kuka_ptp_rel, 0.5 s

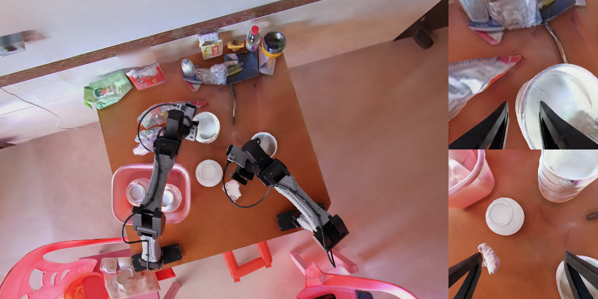R joints 26 83 64 -45 -21 -18, 282 -106 163, 22 50 -84, 77 -62 -16, 98. L joints -28 129 112 -40 12 0, 487 18 117, 37 -43 -82, -55 -82 17, 39. Camera 255 -58 1461, 7 -1 -100, -27 -96 -1

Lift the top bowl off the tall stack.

R: PTP_REL {A1 -0.13, A2 -0.03, A3 -0.02, A4 0.26, A5 -0.22, A6 -0.18}
R: GRIP(98.2)
L: PTP_REL {A1 0.00, A2 0.01, A3 0.10, A4 -0.07, A5 0.00, A6 0.00}
L: GRIP(38.9)
